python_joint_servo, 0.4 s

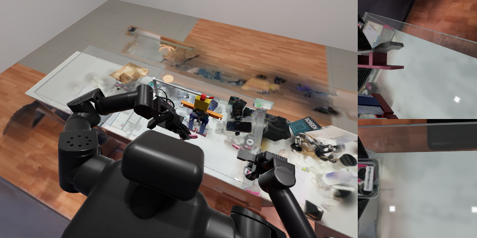R joints -1 -60 20 -119 33 34 84, 338 -355 10, 0 0 -100, 100 0 0, 49. L joints -54 51 -57 -121 -108 -65 14, 356 28 124, 2 -67 -75, 91 32 -26, 20. Camera 22 -66 894, 46 21 -86, 41 -91 0
right.servo_j([-0.016, -1.053, 0.345, -2.073, 0.579, 0.598, 1.466])
right.gripper.move(0.049)
left.servo_j([-0.950, 0.888, -0.999, -2.119, -1.886, -1.130, 0.248])
left.gripper.move(0.020)

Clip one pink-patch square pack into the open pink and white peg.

right.servo_j([0.130, -1.147, 0.200, -2.237, 0.517, 0.566, 1.391])
right.gripper.move(0.038)
left.servo_j([-0.794, 0.721, -0.998, -2.061, -1.892, -0.945, 0.005])
left.gripper.move(0.000)
